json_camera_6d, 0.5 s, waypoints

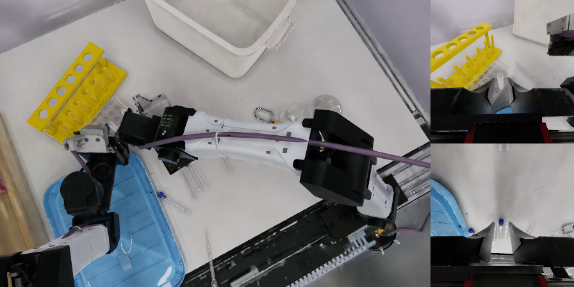R -73 35 741, -11 5 99, 84 -53 12, 35. L -234 -36 724, 3 -93 36, 100 3 0, 33. Camera 757, 1 -21 -98
{"right": {"position": [-0.073, 0.035, 0.741], "rotation": [-0.528, -0.849, -0.012, 0.842, -0.525, 0.122], "gripper": 0.035}, "left": {"position": [-0.234, -0.036, 0.724], "rotation": [0.007, -0.359, -0.933, 1.000, 0.028, -0.004], "gripper": 0.033}}

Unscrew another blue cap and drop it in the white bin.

{"right": {"position": [-0.075, 0.037, 0.751], "rotation": [-0.532, -0.847, 0.003, 0.842, -0.528, 0.108], "gripper": 0.035}, "left": {"position": [-0.233, -0.036, 0.724], "rotation": [0.004, -0.356, -0.934, 1.000, 0.027, -0.005], "gripper": 0.034}}
